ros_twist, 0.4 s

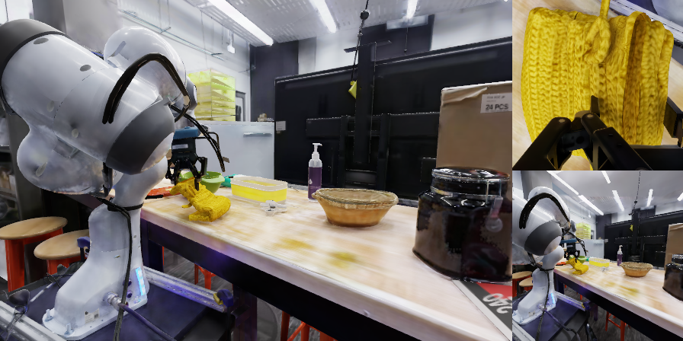R 206 -51 75, -9 -13 -99, -37 92 -9, 60. Camera -385 -579 235, 89 43 -13, 44 -90 0

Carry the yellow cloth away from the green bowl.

twist: {linear: {x: 0.012, y: -0.122, z: 0.096}, angular: {x: 0.04, y: 0.02, z: -0.36}}
gripper: {position: 0.020}
